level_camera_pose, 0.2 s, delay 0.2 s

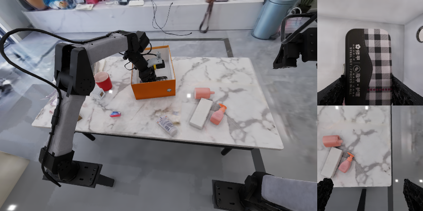R 326 245 277, 8 89 45, 99 -1 -16, 94. L -64 498 515, 45 89 -7, 10 -13 -99, 57. Camera 552, -7 81 58, 100 8 0
R581561319508589545599499484094 L484625379545589493510487401057

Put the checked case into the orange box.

L487627378550586492507486401017
